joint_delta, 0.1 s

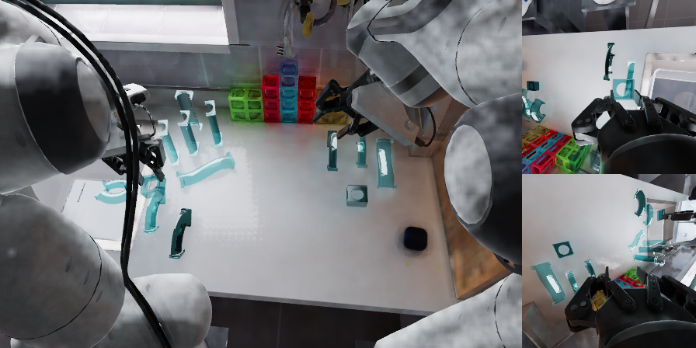R joints 19 -2 -11 -139 47 131 -17, 470 -53 401, 0 57 -82, 18 81 56, 64. L joints 17 0 5 -144 -13 124 25, 360 336 325, -23 -27 -93, -10 96 -25, 47. Camera -106 -12 1117, 53 11 -84, 10 -99 -6

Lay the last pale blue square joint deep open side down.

R500500500500500500500501 L466457461461547507404461
